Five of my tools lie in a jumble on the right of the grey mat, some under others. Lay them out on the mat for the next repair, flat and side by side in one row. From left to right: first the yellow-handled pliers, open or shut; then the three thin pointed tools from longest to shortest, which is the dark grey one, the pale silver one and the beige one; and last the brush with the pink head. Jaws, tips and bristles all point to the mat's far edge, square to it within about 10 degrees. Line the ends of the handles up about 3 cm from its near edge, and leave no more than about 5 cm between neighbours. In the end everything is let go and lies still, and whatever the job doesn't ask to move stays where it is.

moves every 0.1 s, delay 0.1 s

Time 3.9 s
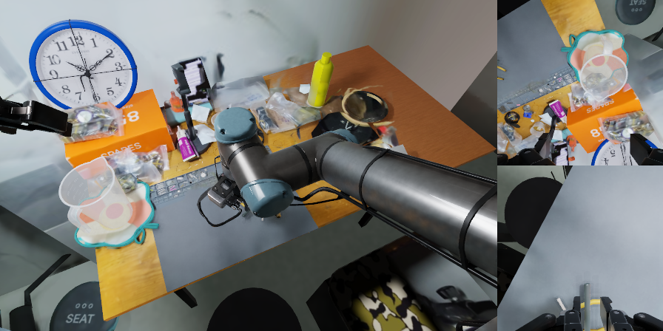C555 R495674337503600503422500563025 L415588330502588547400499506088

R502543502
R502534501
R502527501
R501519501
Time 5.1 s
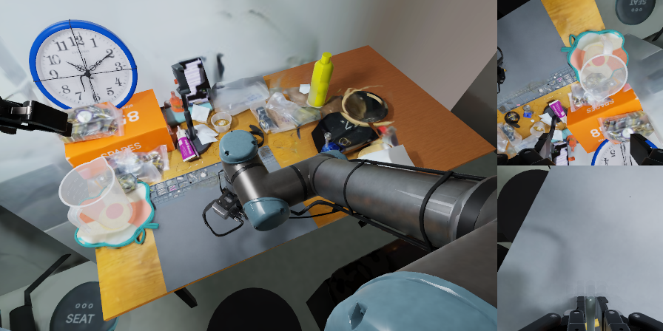C555 R496687337503600503423500563011 L415588330502588547400499506088

R500499500500500500489
R500495500500500500489
R500491500500500500489
R500481501
R500472501
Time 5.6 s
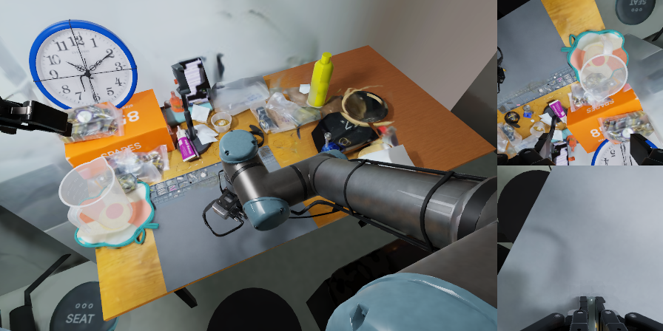C555 R496686337503600502423501563011 L415588330502588547400499506088

R500466501
R500462501
R500465501
R500469501
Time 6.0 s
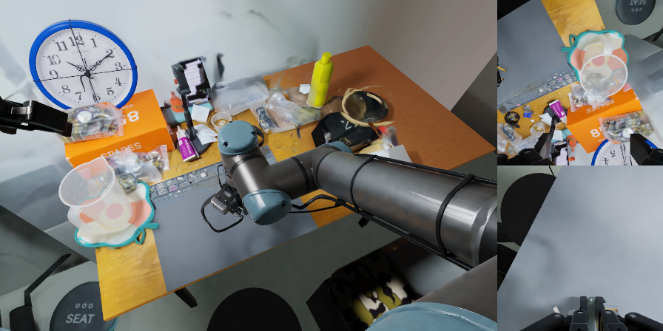C555 R496678337503600502422501563011 L415588330502588547400499506088

R500476501
R500481501
R500487501
R500492501
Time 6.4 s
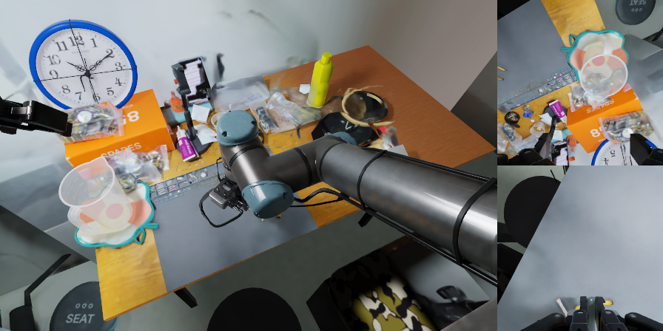C555 R496673337503600502422501563011 L415588330502588547400499506088

R500495501
R500497501
R500497501
R500498501
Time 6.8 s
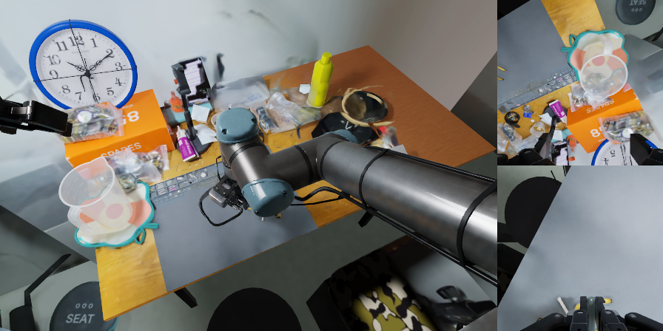C555 R496672337503600503422500563011 L415588330502588547400499506088

R500498501
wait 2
R496499497
R492500493501499500490
R483501482500489500490
R474502472500480501490
R460504457499461501490
R447505444498446501490
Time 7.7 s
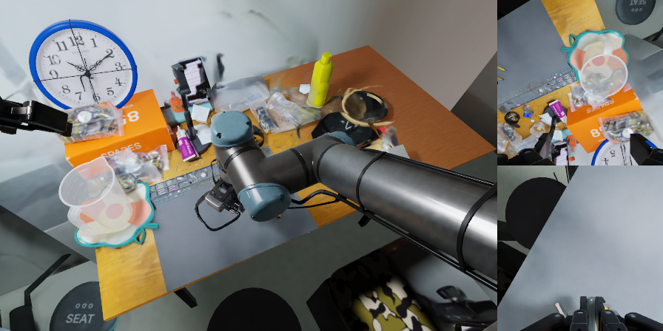C555 R492672333502600503416500555011 L415588330502588547400499506088

R437506433498432501490
R430506426497423500490
R434515429497427500490
R440524434498434500490
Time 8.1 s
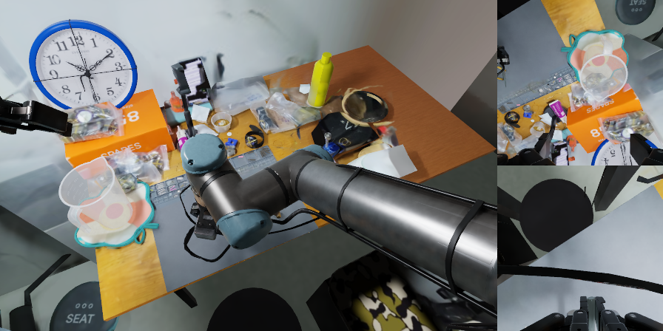C555 R476673317500600502400500502011 L415588330502588547400499506088

R456532451498453500490
R470537466499470500490
R483536479499483500490
R491533488500492500490
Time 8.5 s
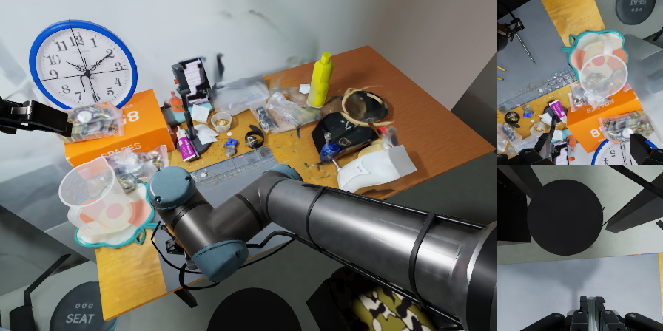C555 R466680306500600500406500465011 L415588330502588547400499506088

R496526494500496500490
R498521496
R499516498
R500512498
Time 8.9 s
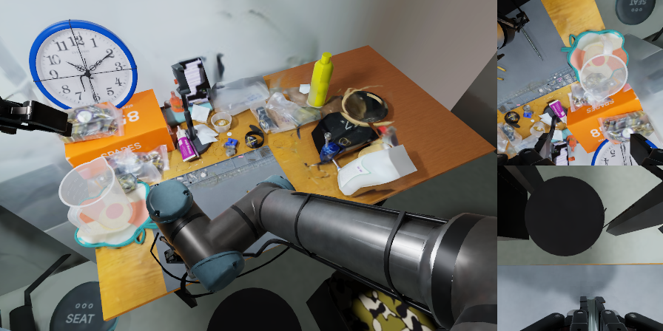C555 R465686305499600500408500462011 L415588330502588547400499506088

R500509498500500499514
R500507498500500499512
R500505498500500499512
R500503499500500500512
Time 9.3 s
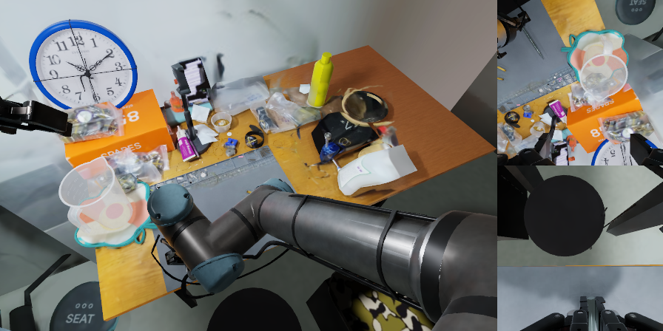C555 R465688305500600500408500462012 L415588330502588547400499506088

R500502499500500500511
R500502499
R500502499
R500502499
